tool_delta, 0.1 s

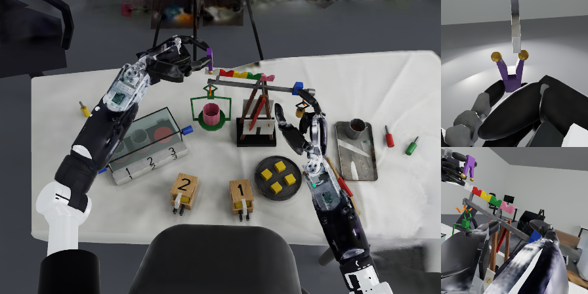R 147 673 479, -51 -23 83, 86 -24 45, 46, tips 20 -8 149, 13 58 148, 0 30 93, -13 21 91, -33 33 93. L -26 575 522, 92 -38 -1, -2 -5 100, 14, tips 18 15 147, 29 56 136, 28 31 78, 40 30 74, 52 32 72. Camera 895, 0 88 48, 100 0 0

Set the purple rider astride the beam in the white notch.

R481520497471497525497t500500500i500501500 L499504504500498499486t500500500i500500500
